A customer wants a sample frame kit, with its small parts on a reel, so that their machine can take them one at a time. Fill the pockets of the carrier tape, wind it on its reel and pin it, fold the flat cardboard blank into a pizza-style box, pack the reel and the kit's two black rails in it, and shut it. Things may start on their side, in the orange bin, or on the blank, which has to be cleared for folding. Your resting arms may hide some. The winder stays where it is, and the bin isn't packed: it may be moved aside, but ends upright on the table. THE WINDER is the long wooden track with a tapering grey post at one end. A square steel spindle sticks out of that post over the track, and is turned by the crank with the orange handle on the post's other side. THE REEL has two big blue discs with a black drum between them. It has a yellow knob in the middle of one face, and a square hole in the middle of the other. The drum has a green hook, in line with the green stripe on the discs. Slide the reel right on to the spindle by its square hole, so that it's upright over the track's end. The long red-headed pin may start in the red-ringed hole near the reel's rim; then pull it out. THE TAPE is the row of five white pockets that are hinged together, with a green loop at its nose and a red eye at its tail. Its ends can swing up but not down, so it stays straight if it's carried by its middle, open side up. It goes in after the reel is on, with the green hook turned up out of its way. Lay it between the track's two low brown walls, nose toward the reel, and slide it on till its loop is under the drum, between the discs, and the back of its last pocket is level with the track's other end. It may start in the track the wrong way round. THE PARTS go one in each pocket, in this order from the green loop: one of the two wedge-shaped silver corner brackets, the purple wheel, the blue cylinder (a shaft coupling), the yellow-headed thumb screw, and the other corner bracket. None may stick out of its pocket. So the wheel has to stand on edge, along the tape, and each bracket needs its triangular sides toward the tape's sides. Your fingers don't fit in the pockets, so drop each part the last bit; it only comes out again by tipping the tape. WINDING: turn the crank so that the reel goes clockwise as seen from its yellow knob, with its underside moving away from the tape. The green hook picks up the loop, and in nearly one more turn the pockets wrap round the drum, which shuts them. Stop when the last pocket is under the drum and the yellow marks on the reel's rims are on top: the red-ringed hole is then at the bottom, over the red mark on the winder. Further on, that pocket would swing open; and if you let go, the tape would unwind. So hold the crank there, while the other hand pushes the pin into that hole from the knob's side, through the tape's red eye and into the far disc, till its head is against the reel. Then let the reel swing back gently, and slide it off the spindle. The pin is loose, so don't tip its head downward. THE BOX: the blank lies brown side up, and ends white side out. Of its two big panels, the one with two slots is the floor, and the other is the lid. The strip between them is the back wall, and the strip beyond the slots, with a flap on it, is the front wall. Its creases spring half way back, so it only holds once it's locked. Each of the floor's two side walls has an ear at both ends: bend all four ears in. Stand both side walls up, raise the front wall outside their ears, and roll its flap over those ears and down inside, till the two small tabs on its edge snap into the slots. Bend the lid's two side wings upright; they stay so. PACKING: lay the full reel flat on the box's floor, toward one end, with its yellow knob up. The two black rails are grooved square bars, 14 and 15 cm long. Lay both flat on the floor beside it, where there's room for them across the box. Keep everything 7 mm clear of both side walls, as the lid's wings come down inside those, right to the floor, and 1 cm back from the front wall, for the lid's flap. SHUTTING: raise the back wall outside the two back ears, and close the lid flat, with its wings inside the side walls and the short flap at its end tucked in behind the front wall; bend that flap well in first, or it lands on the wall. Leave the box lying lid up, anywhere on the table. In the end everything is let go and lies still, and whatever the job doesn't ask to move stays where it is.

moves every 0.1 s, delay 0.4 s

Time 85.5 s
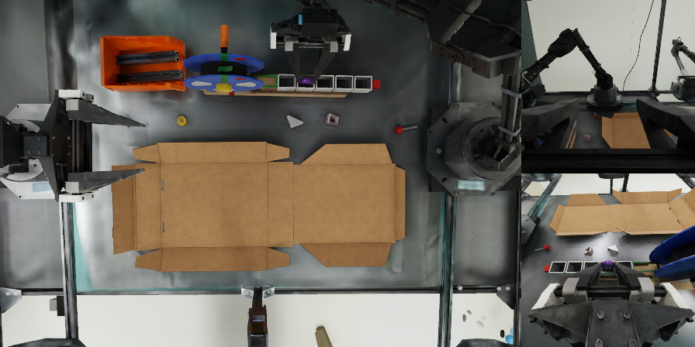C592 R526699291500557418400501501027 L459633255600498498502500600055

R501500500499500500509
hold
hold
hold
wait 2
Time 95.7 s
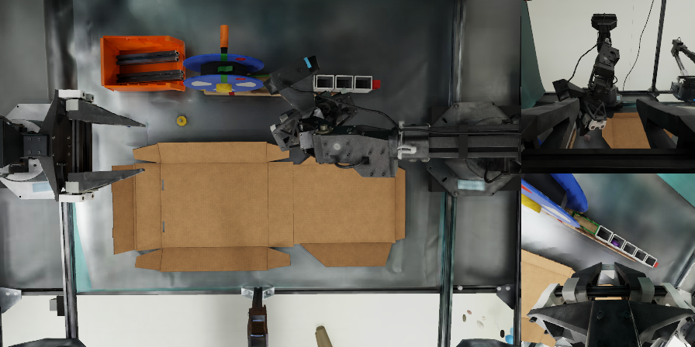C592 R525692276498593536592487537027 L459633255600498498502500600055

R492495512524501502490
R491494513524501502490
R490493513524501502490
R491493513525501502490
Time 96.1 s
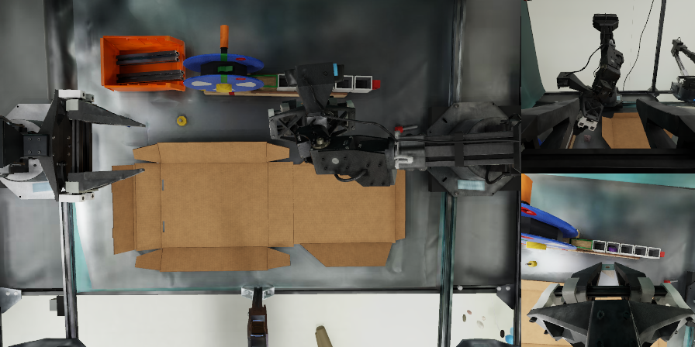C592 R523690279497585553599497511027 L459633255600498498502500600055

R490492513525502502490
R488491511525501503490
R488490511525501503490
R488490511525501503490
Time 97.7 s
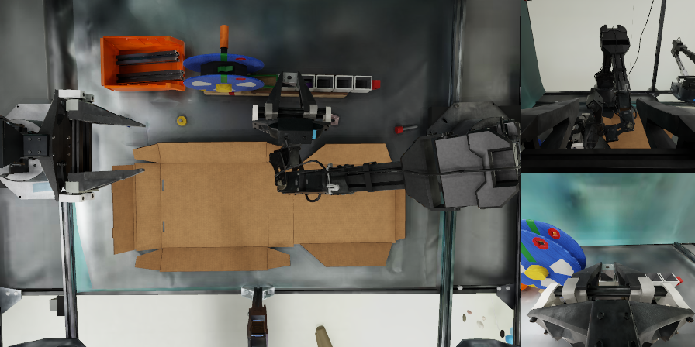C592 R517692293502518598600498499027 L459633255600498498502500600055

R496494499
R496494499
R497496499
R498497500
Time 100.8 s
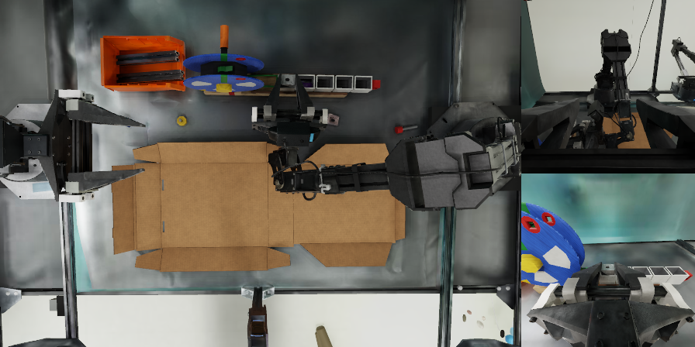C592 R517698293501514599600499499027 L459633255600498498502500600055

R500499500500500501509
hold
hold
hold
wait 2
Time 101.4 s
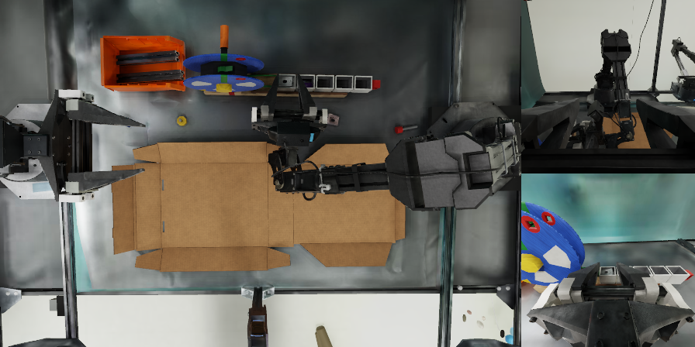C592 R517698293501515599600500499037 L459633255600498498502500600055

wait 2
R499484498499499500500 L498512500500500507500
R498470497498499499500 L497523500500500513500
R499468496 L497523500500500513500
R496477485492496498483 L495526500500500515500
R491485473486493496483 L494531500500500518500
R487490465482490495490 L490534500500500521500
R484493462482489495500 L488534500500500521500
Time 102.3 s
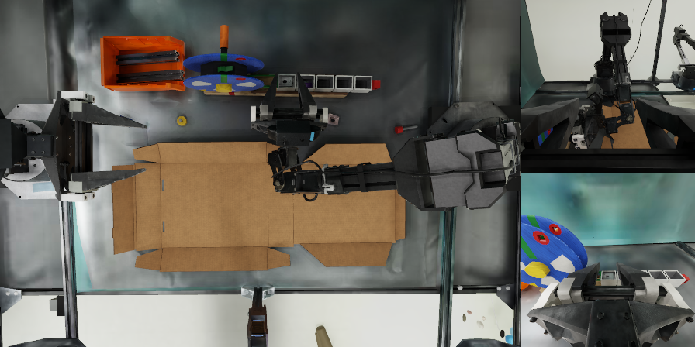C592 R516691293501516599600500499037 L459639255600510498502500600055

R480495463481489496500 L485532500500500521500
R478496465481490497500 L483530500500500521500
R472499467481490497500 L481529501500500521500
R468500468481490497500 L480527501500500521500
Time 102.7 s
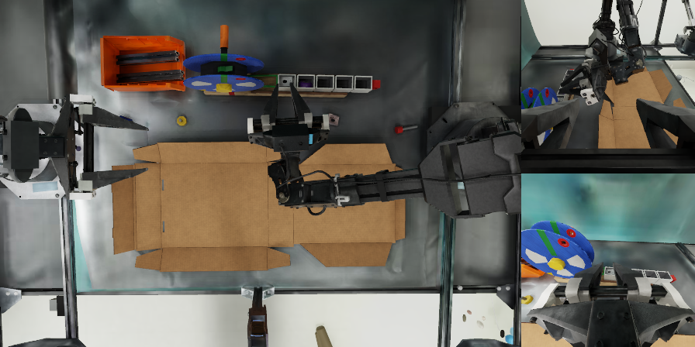C592 R513687283493534594599493509021 L455652255594534498502500600055

R477499478487493498500 L487516501500499513500
R474503482488493498500 L486512501500499512500
R468507481487493497500 L483513500500500513500
R468508483488494498500 L484512500500500513500
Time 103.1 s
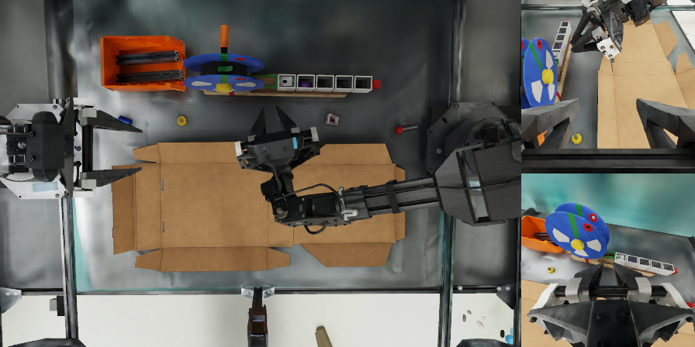C592 R504687272486554583597491523021 L448664255582558498503500600055

R467510485488494497500 L483512500500500513500
R463511486487493497500 L481513500500500514500
R465511488487494497500 L481513499500500513500
R463510488487494498500 L479512500500500514480
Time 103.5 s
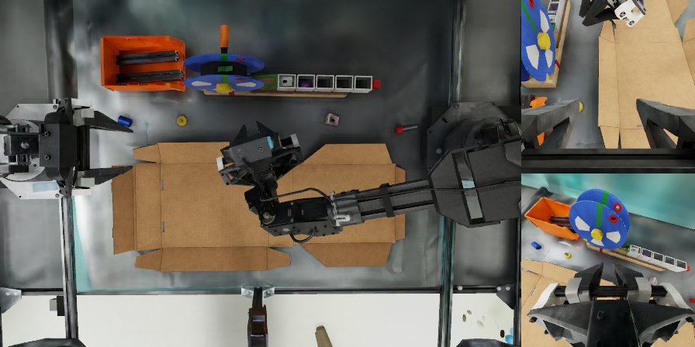C592 R495688265481566573594492532021 L442670256571570499502500600055

R461511488486493497500 L477511500500501515480
R465510489487494497500 L479509500500501514488
R464511498487494498500 L477507500500500514500
R464513505487494498500 L475507501500499515500
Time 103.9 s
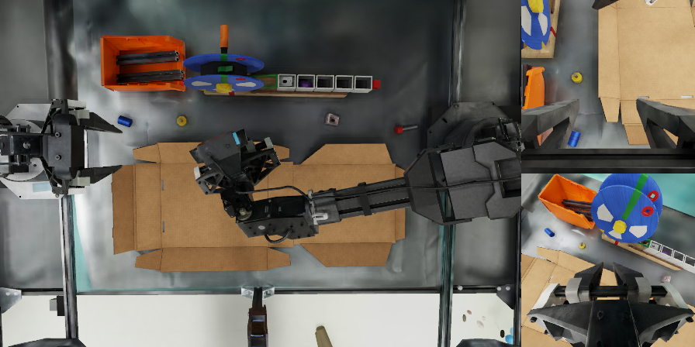C592 R485691261480576562592492539021 L436675256560580499501500600051

R467512509488495498500 L477506500500499514500
R474510516490497499500 L481504500500500511500
R481507516492497500500 L485502500500500509500
R485506515494497501500 L489501500500500507500
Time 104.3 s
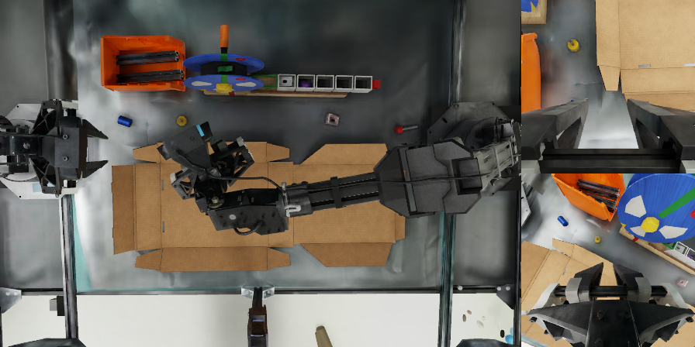C592 R474695257479585548587494548021 L428679256544590499503500600037

R488504513496498501500 L491501500500500505500
R489501510497498501500 L493500500500500504500
R491501509497499501500 L494500500500500504500
R491500508497499502500 L495500500500500503500
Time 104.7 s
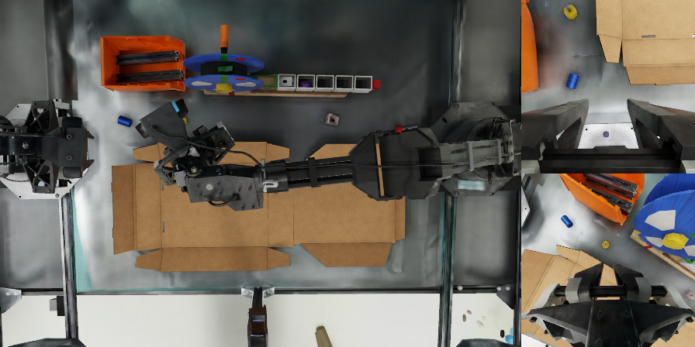C592 R466700263481591537585497553021 L420681256530595500502500600037

R491500508498499502500 L495500500500500503500
R491500508498498502500 L495500500500500503500
R492500508498498501500 L495500500500500503500
R493498506 L497500500
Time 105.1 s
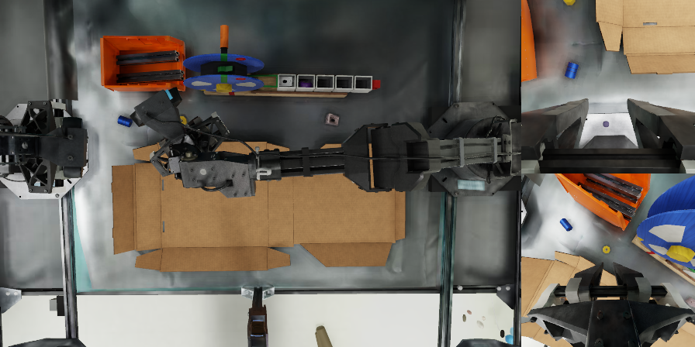C592 R464702265481592534584498554021 L418682256526596500502500600037

R494497504
R495496502
R495496501
R496496501
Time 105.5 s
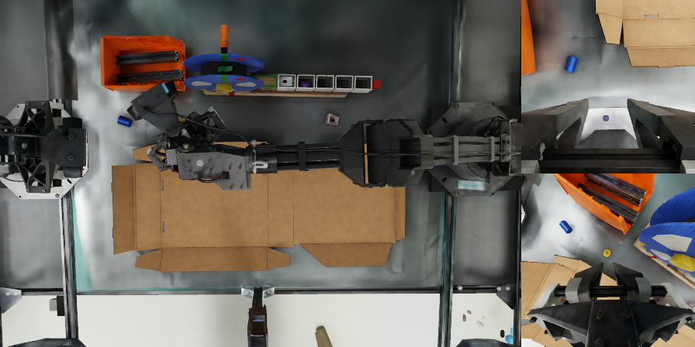C592 R463703267481593532584498555021 L417682256523597500502500600037

R495496502
R496497502
R498497503
hold
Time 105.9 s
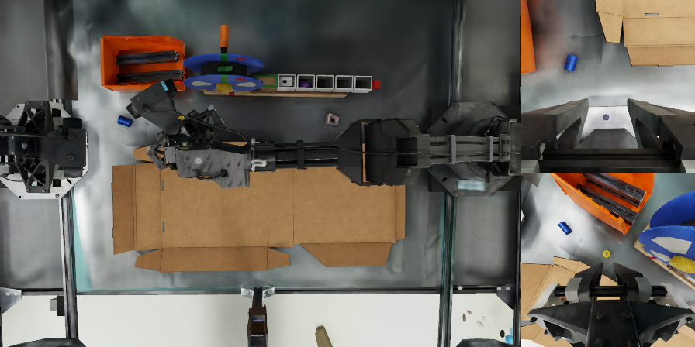C592 R463703268481593532584498555021 L416682256523597500502500600037

hold
hold
hold
R498500502
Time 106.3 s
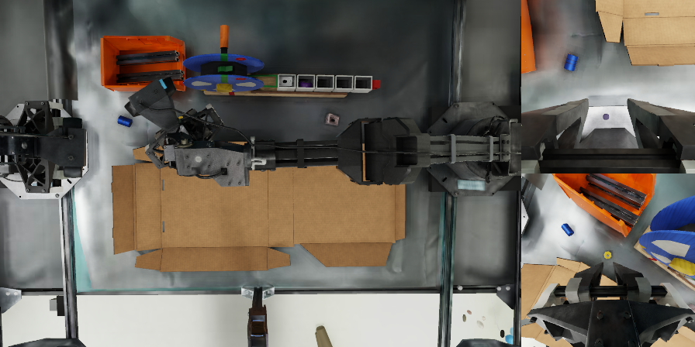C592 R462703268480593531583500555021 L416682256523597500502500600037

R497501504
R497501505
R499502504
R500502502
hold
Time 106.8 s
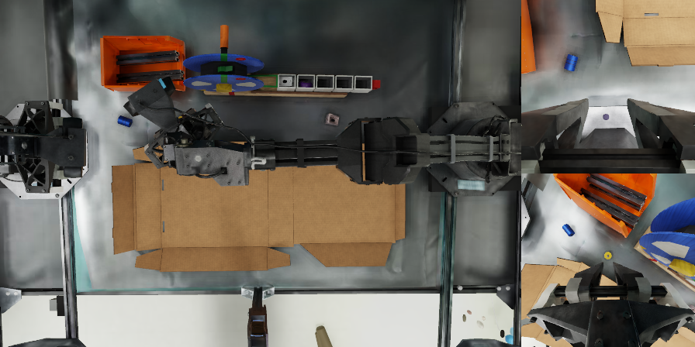C592 R461702268479593531583500556021 L416682256523597500502500600037

hold
R499506501
R498512503
R497514504
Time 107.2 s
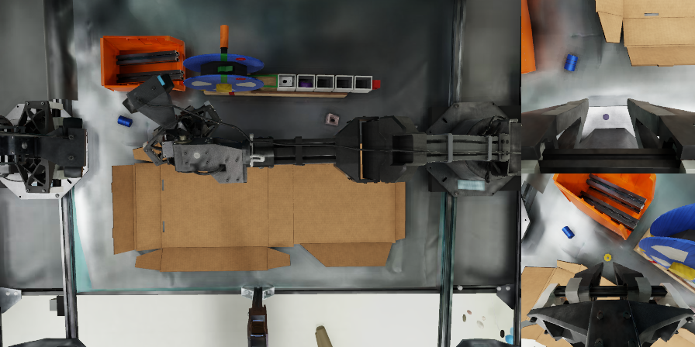C592 R461702269480593531583500555021 L416682256523597500502500600037

R496512506
R496510506
R497506504
R498506503
R498506502
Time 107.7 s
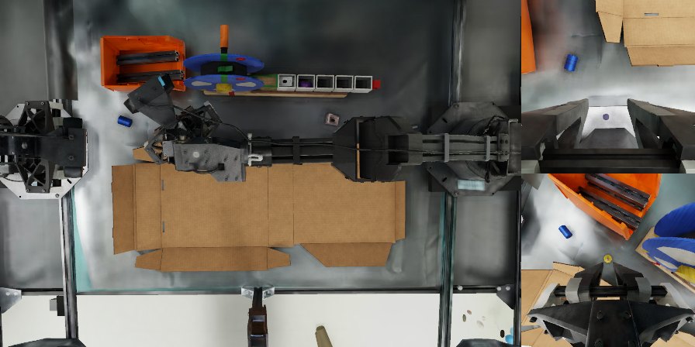C592 R460707270480593531583499556021 L416682256523597500502500600037

R498507503
R498507504
R498506504
R498503503
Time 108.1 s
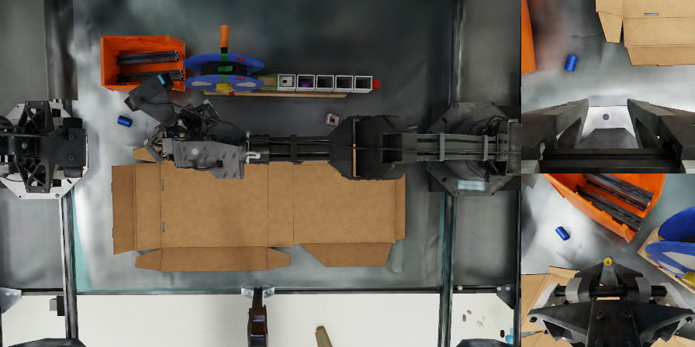C592 R460709271480593531583499556021 L416682256523597500502500600037

R499501502
hold
hold
hold
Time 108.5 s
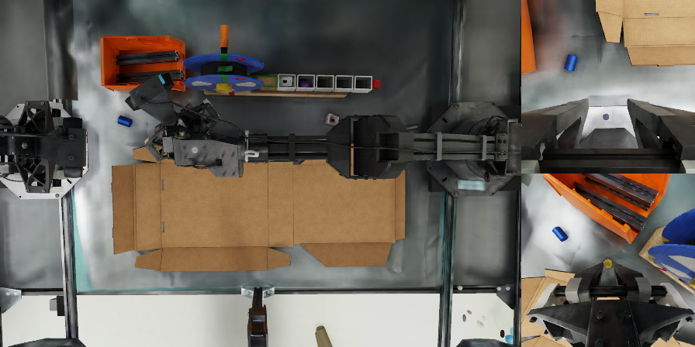C592 R459711272480593531583499555021 L416682256523597500502500600037

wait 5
R500499500500500500479
R500499500500500500479
R500499500500500500491
R500499500500500500495
R500499500500500500495
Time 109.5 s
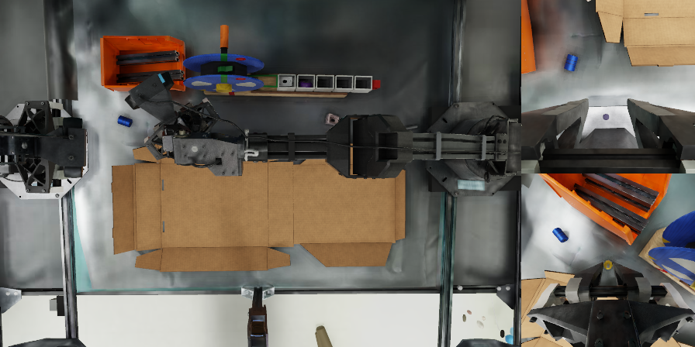C592 R459711272480593531583500555009 L416682256523597500502500600037

R500499500500500500495
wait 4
R500486496
R500472493
R506462488
R513458484
R528454480
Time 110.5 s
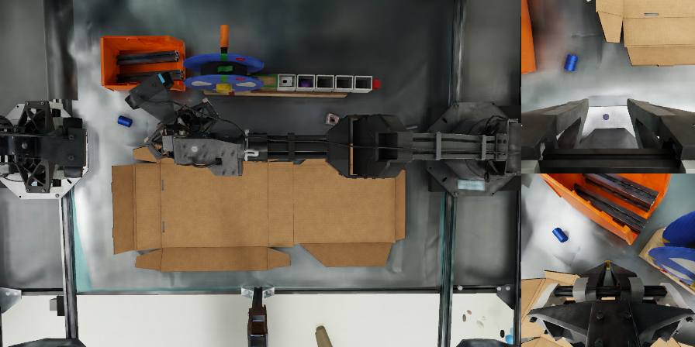C592 R459711272480593531583499555005 L416682256523597500502500600037

R541453477500497503495
R545464485500493503495
R543476494500490502495
R542487502500489501495
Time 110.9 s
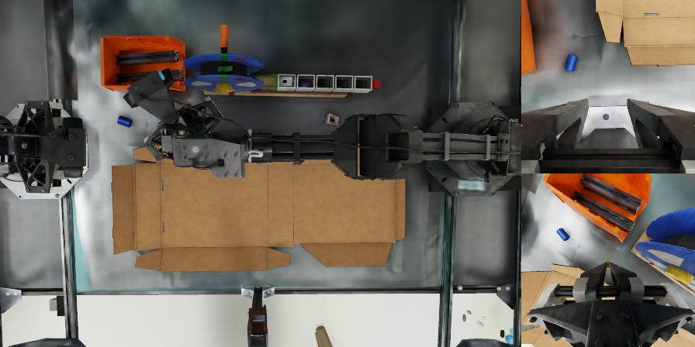C592 R464700270482593531584498554005 L416682256523597500502500600037

R528493503500492500495
R527496508500491501495
R533499511500488500495
R538500514500487500495
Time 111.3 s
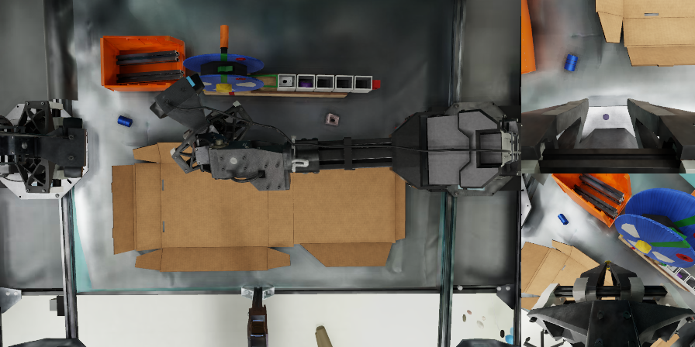C592 R479690267477593529578500563005 L416682256523597500502500600037

R540499515499487501495
R541501515499486500495
R540501514499486500495
R540503513500487500495
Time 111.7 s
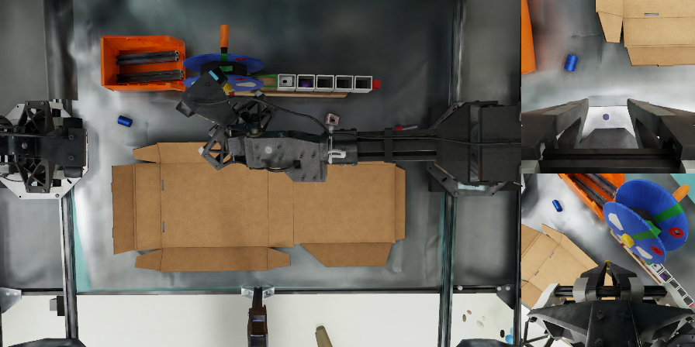C592 R490688270473593526568499573005 L416682256523597500502500600037

R540504512499487500495
R540505512499486500495
R540505512499486500495
R541505513499487499495
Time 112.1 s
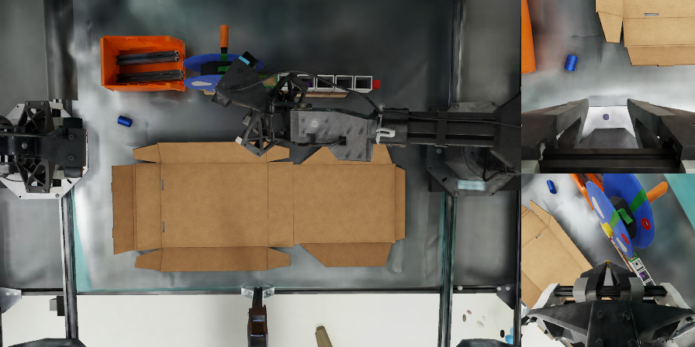C592 R502687275469593521555500583005 L416682256523597500502500600037

R540506513499488499495
R540507512498488499495
R540507512498487499495
R540508511498488499495
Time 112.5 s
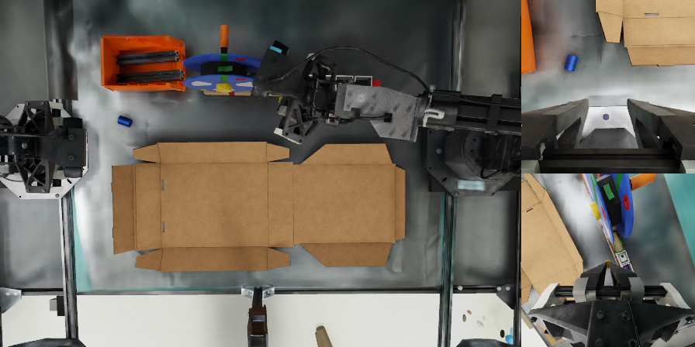C592 R518686281465592514536499593005 L416682256523597500502500600037

R539509510497488499495
R535510509497490498495
R530510507497492498495
R525510504497494498495
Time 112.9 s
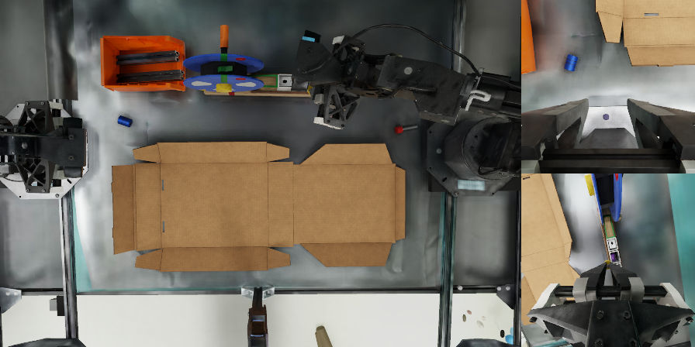C592 R531686286462592508518498598005 L416682256523597500502500600037

R519510502497495498495
R513515499497497498495
R508519498497499497495
R504520497497500498495
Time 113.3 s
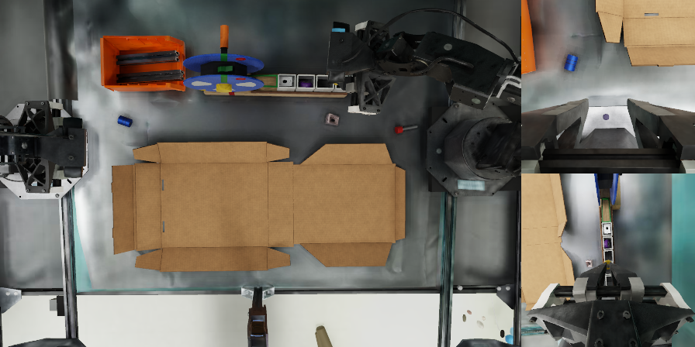C592 R541686290461592504506498600005 L416682256523597500502500600037

R503520497497500498495
R504521497497501497495
R504521497497501497495
R504521497496500497495
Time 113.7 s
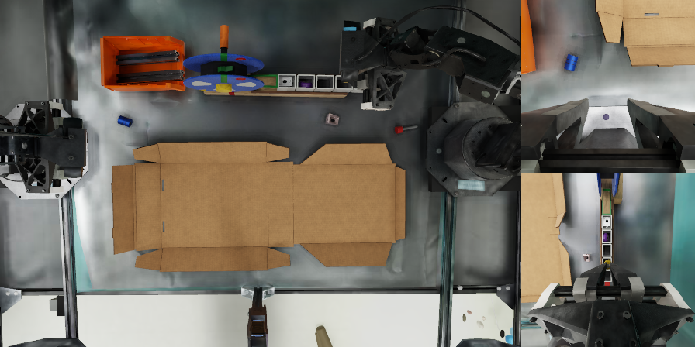C592 R545687291461592502501498600005 L416682256523597500502500600037

R503517497496500497495
R503515497496501497495
R503514496497501497495
R503513496497501497495
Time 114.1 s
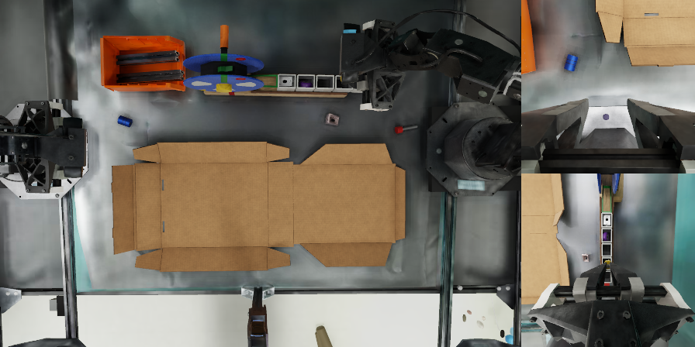C592 R545690291461592502500498600005 L416682256523597500502500600037

R503513496497501497495
R503513496497501497495
R502510497497501497495
R501505498
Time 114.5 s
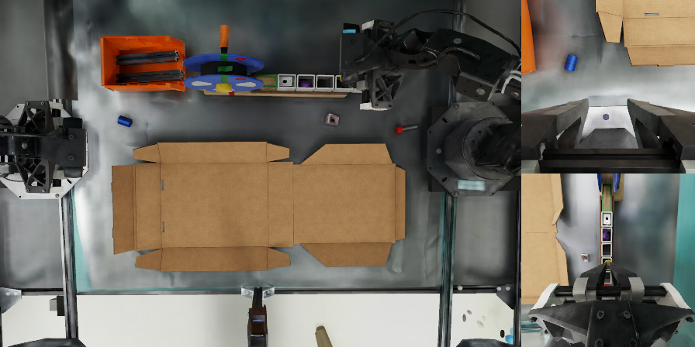C592 R545690292460592502500498600005 L416682256523597500502500600037

R501503498
R500500499
hold
hold
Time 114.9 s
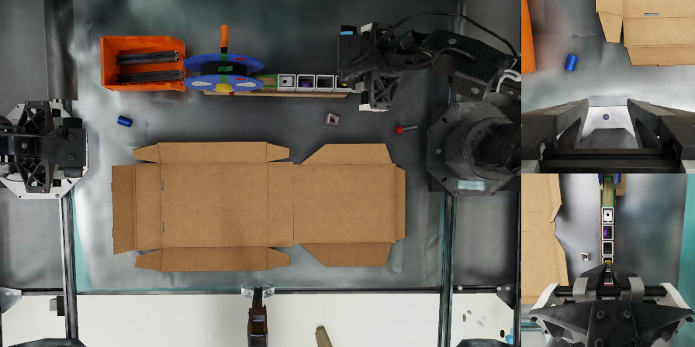C592 R546693291463593500501501600005 L416682256523597500502500600037

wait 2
R500503500
R501506500
R502508500
R502506500
R502504500
R501502500
R501502500
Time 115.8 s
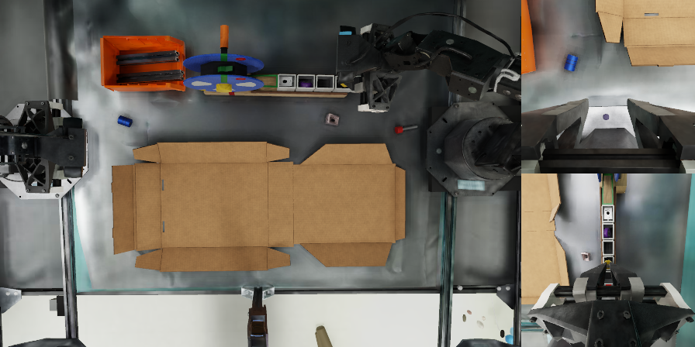C592 R546695291463593499502502600005 L416682256523597500502500600037

R501501501
hold
R501504501
R501506501
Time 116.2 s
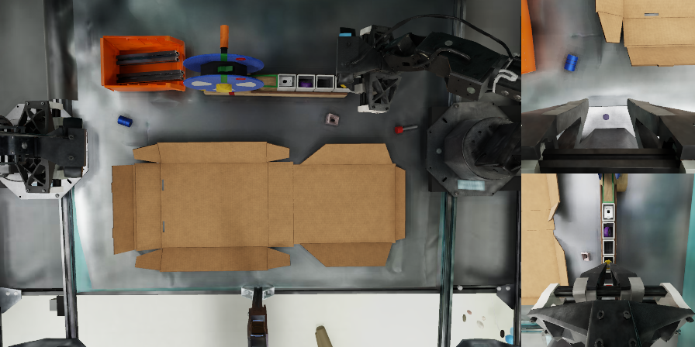C592 R546696291463593499502502600005 L416682256523597500502500600037

R501505501
R501507501
R501507500
R501506500
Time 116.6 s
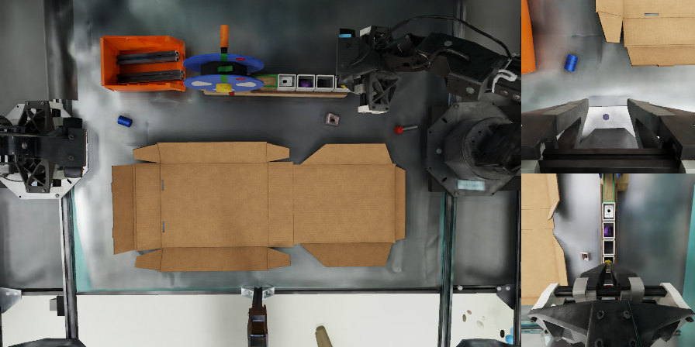C592 R546696290463593499501501600005 L416682256523597500502500600037

R501503500
hold
hold
hold
